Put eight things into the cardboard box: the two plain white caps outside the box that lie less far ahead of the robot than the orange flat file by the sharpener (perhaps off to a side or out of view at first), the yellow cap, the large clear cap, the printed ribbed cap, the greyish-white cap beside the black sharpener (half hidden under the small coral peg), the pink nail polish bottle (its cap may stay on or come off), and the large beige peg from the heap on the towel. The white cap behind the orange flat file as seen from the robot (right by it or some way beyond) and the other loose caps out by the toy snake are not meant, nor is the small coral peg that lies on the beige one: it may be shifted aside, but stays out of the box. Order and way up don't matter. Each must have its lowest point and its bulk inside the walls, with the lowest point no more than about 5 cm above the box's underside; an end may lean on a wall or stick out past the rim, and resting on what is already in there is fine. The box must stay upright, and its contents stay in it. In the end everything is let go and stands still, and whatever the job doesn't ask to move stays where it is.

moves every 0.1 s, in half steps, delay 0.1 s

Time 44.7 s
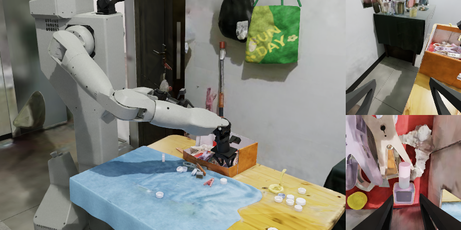C521 R558718658517597518573500431043e448636623 L524688755590532470468502405089e371681802

hold
hold
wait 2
R500484500
R501466502
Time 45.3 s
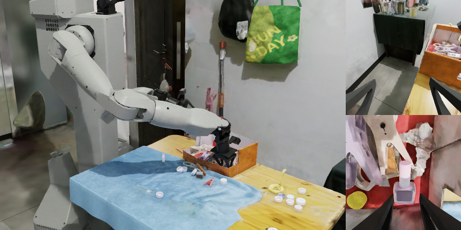C521 R558719658516597518572500431043e448635622 L524688755590532470468502405089e371681802

R495444497
R490430493
R480446489506516500500
R474468482511532503500
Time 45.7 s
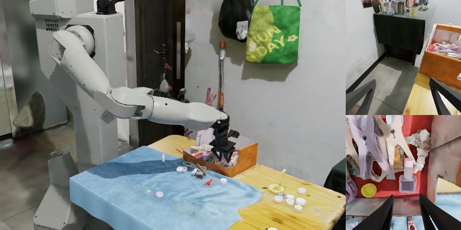C521 R556707658517597519570502428043e445631617 L524688755590532470468502405089e371681802

R458496483514538504500
R445506482514538506500
R454488477516542504500e463448440
R455478473518546503500e453462442
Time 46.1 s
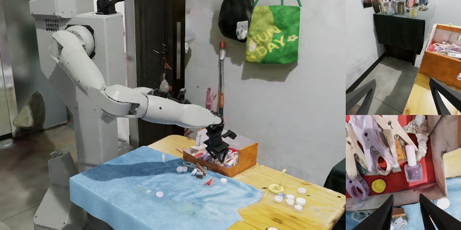C521 R548709657518595524552511416043e439627609 L524688755590532470468502405089e371681802

R448486471518548503500e439484446
R438496472518548505500e428502451
R433508475519544507500e426512458
R436512478517540508500
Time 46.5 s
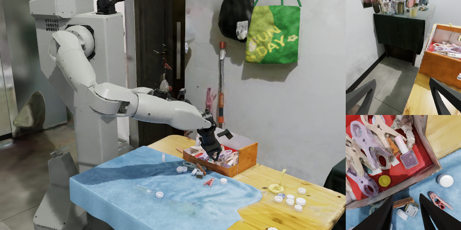C521 R540706653524593528524523406043e430625601 L524688755590532470468502405089e371681802

R445508482514538506500
R449504487516536504500
R447508488516536504500e446488469
R448508485514536504500e448482469
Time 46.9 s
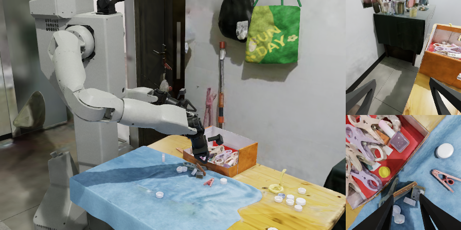C521 R530707651529590532497534406043e418627595 L524688755590532470468502405089e371681802

R459500478512536505500
R472492481515538500500
R471510492511526501500
R467524495505514503500
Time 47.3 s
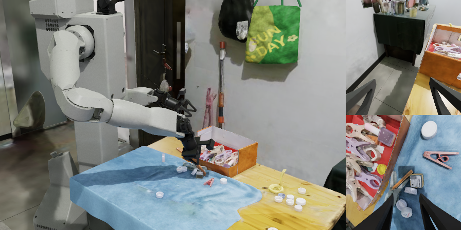C521 R524706647536588532475542413043e409626592 L524688755590532470468502405089e371681802

R472528497503510503500
R485516498502508501500e478524504
R493512506e488526508
R496518509
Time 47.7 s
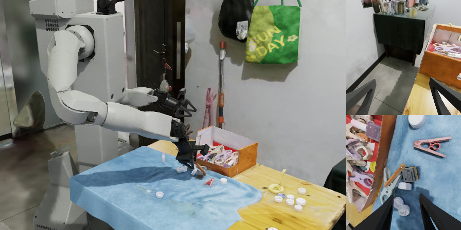C521 R521709646537587531469543415043e405628591 L524688755590532470468502405089e371681802

R494524510
R501516512
R505514511
R504508507e498520509
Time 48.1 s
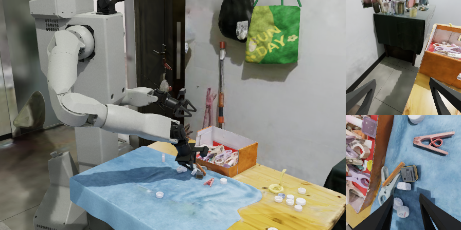C521 R520712647536588531469543415042e405630592 L524688755590532470468502405089e371681802

R502504506e496518507
R496506507
R495508504
hold
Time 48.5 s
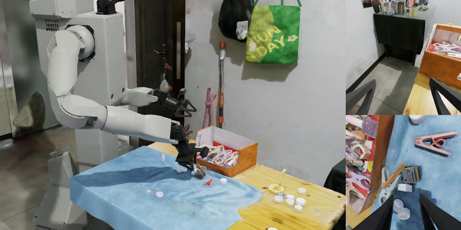C521 R520713648536588532469543415042e404632593 L524688755590532470468502405089e371681802

hold
hold
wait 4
R501508504
R503516510
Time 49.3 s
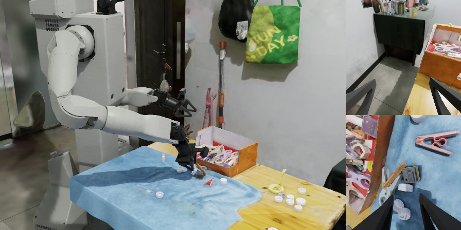C521 R520713648536588531470543415042e405633594 L524688755590532470468502405089e371681802

R504524513
R504528515
R504524513e500528516
R503516510e496526514
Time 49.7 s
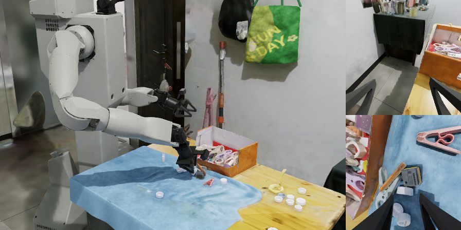C521 R521718650536588531470542415042e406635595 L524688755590532470468502405089e371681802

R498518509
R496520507
R502514506
R502514508
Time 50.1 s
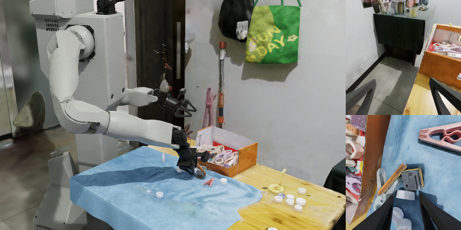C521 R521720651536588531470542415042e406638597 L524688755590532470468502405089e371681802

R502514508
R501508504502500499475
R501502502502500499475e495510505
R501500498500500500486e495510504
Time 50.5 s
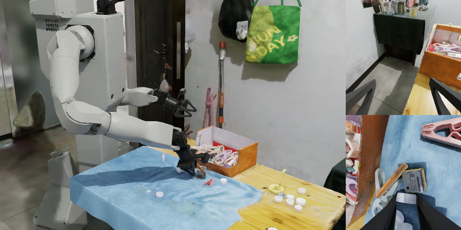C521 R522722653536588532470543415031e406640598 L524688755590532470468502405089e371681802

R498504501500500500486
R497504503500500500487
hold
hold
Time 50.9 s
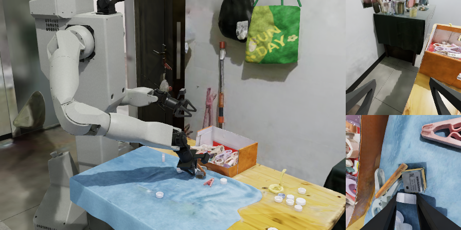C521 R521722652536588532470543415031e406640598 L524688755590532470468502405089e371681802

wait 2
R499484498
R499470498
R502446499
R503430495
R513424496e496490493
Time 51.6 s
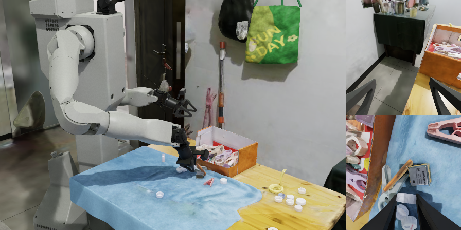C521 R521715654535588532470543415031e406639597 L524688755590532470468502405089e371681802

R523426500e506496498
R524454510494486500490
R518482520485470500490
R531488522482464497490
